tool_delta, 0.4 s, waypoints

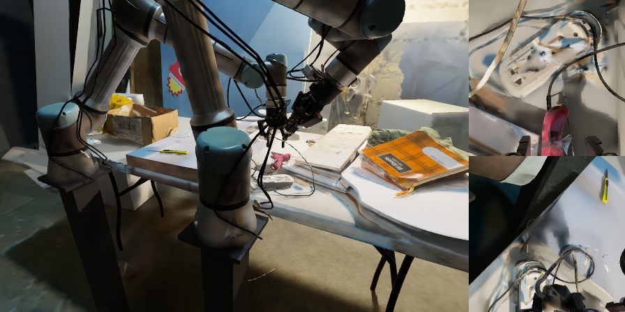R 174 210 731, -54 81 23, -13 -36 93, 28. L 158 330 886, 2 98 -20, -93 9 36, 52. Camera 437, 0 39 92, 100 0 0

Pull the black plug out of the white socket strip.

R503502495500500500473 L493495502495497509501
